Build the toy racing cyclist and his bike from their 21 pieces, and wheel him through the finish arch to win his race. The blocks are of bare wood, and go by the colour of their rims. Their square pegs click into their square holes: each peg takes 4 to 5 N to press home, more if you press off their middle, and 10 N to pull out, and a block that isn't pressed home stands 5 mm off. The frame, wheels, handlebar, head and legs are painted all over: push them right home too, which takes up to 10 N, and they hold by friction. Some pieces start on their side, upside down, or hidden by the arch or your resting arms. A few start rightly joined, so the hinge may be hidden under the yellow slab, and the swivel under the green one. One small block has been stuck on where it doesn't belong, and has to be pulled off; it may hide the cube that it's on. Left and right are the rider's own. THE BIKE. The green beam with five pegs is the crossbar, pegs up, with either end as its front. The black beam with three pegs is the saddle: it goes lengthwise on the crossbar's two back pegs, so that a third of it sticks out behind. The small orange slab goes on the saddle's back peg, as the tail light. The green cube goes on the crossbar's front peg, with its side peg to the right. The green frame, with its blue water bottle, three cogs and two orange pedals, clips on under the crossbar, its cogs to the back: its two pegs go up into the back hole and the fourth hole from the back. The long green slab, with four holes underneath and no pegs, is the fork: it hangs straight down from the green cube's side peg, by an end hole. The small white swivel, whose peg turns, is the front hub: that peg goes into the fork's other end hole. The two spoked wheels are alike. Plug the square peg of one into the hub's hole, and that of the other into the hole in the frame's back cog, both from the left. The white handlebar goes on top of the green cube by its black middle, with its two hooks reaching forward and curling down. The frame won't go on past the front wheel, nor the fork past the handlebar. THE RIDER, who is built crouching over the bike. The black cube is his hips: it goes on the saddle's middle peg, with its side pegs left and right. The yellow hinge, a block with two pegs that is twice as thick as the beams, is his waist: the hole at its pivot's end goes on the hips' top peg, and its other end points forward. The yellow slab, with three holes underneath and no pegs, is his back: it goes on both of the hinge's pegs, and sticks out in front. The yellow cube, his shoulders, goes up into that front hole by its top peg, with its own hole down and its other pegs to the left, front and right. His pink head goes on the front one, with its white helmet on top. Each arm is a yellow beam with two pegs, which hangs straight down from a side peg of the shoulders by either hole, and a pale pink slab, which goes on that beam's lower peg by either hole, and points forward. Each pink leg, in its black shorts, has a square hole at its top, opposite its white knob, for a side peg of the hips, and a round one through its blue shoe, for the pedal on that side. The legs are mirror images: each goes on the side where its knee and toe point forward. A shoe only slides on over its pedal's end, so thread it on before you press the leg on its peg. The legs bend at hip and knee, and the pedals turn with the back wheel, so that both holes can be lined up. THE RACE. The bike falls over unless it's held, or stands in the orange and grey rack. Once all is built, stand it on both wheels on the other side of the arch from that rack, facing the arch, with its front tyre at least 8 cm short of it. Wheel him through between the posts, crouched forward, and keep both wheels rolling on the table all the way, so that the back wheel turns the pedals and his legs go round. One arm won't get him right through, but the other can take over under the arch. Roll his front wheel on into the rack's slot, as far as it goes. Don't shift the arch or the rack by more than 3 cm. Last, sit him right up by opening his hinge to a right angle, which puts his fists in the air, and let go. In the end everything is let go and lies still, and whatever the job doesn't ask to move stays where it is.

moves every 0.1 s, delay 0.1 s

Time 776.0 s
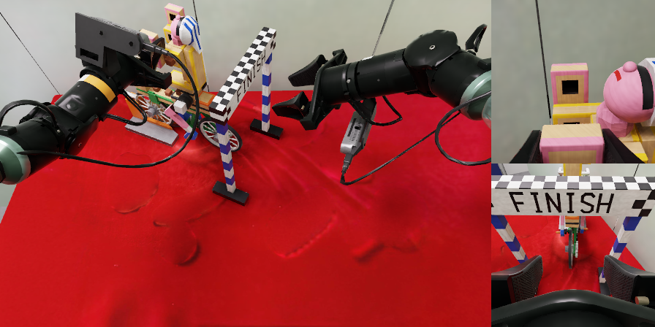C558 R512612353426556537543497590067 L457594371538516591591509461032

hold
hold
L498499501501499501500
L498499501
L498499501
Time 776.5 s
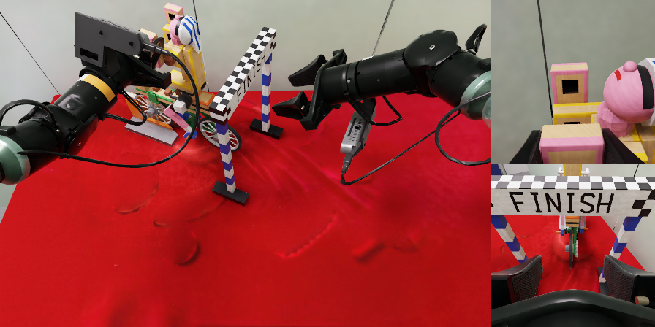C558 R512612353426556537543497590067 L457593371537516592592510461032

L498499501500499500500
L498500501
hold
hold
hold
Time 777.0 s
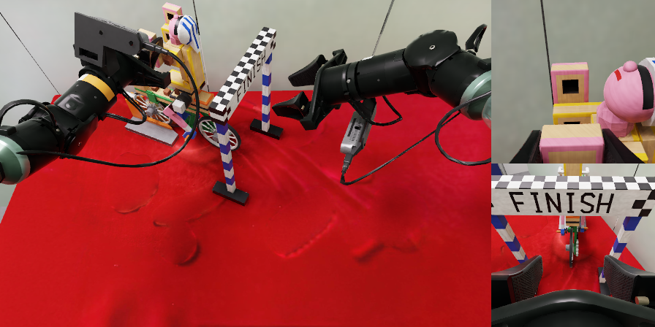C558 R512612353426556537543497590067 L456593371536516592592510462032

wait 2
L501499500500500500531
L502498499500500499531
L502498499500501498517
L503499499500501497500
L503499499499501497500
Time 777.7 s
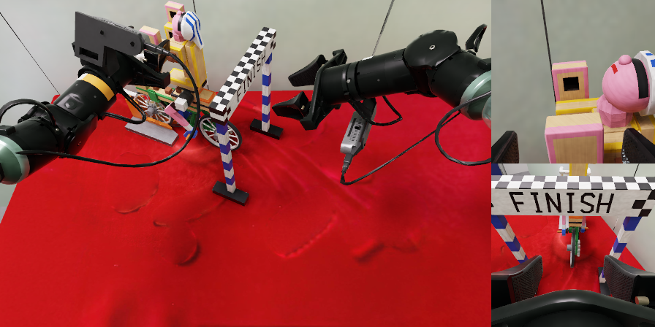C558 R512612353426556537543497590067 L456593371535516592592513462061

L503499499499501497500
L503499499499501497500
L503500499499501497500
L501499496499501497500
L500499492499501497500
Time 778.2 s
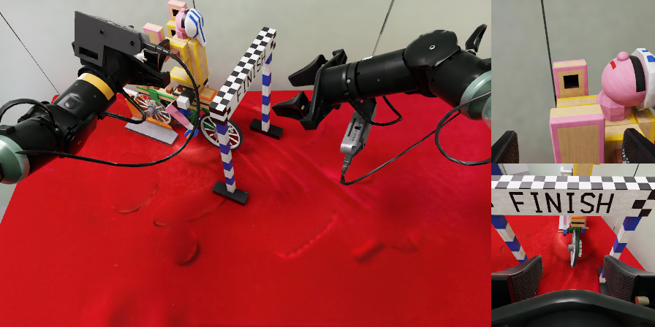C558 R512612353426556537543497590067 L456593371535516592592513462061

L495498483499501497500
L491500475498501498500
L490500471498501498500
L489500470499501497500
L492501476498501497500
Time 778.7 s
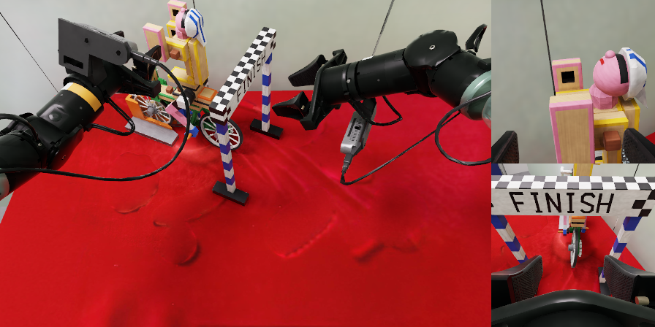C558 R512612353426556537543497590067 L453590363536515592592513462061

L495502482498501497500
L499503490498501497500
L500505494498501497500
L501506497498501497500
L501505498498501497500
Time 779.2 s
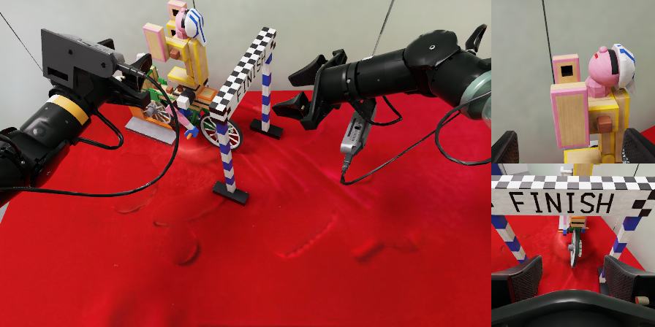C558 R512612353426556537543497590067 L451589358535515592592513463061

L502504498498501497500
L502504498498501497500
L502504498498501497500
L502504498498501497500
L502504498498501497500
L502504498499501498500
L502504498499501498500
L502504498
L502503498
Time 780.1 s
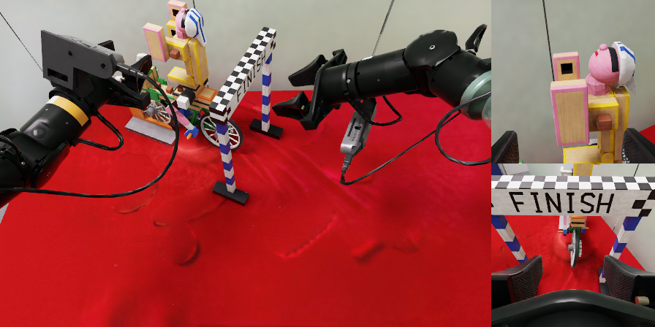C558 R512612353426556537543497590067 L451590358536515592592512463061

L501503498
L501503499
L501503499
L501502499
L501502499
L501503499
L501503499
L502503499
L501503499
L501503499
L501503499
L501503499
L501503499
L501502499
L501502499
L501502500
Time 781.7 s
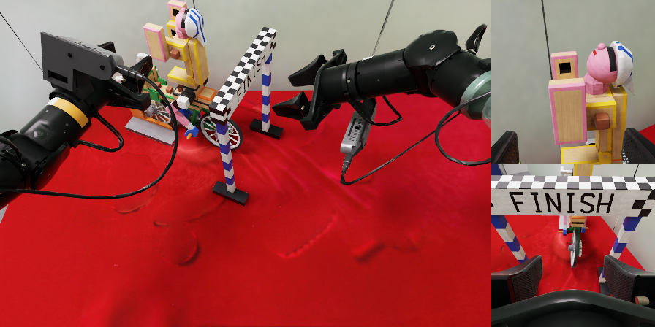C558 R512612353426556537543497590067 L451590358536515592592511462062

hold
hold
hold
hold
hold
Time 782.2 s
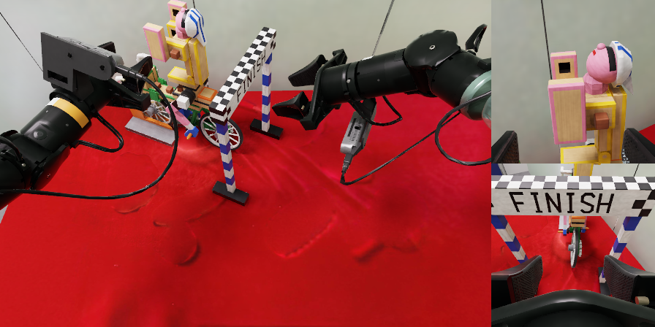C558 R512612353426556537543497590067 L451590358536515592592511462062

hold
hold
hold
hold
hold
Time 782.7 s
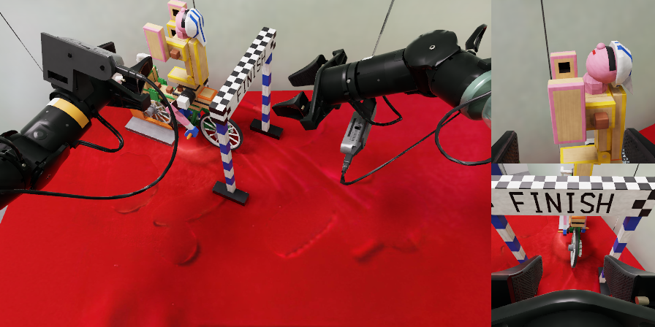C558 R512612353426556537543497590067 L451590358536515592592511462062

hold
hold
hold
hold
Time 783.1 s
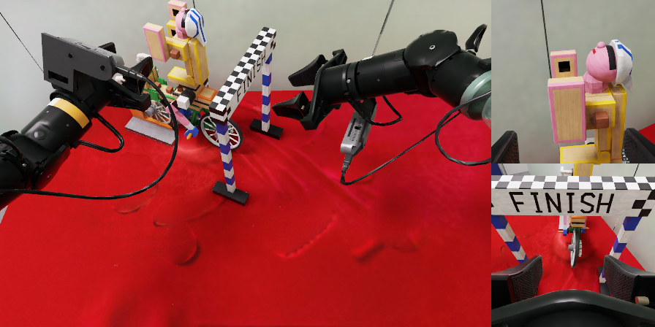C558 R512612353426556537543497590067 L451590358536515592592511462062

hold
hold
hold
hold
hold
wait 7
done
